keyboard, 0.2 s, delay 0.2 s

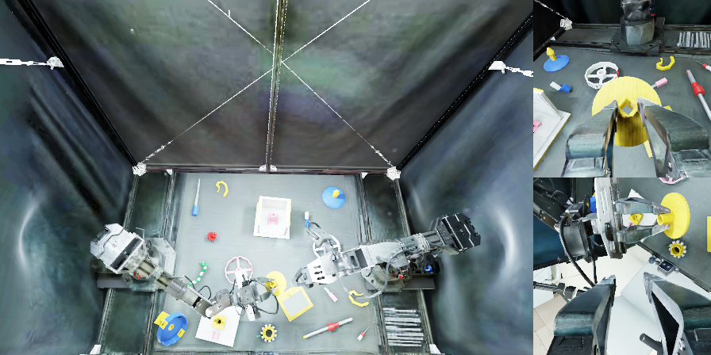R 113 863 117, -68 72 -14, 69 69 22, 25. L 55 1014 131, 89 30 34, 33 9 -94, 17. Camera 1236, 3 89 46, 100 -3 0

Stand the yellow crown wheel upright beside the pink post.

R> x1 L> a4 r23 s9 i1 e1 l4 x14
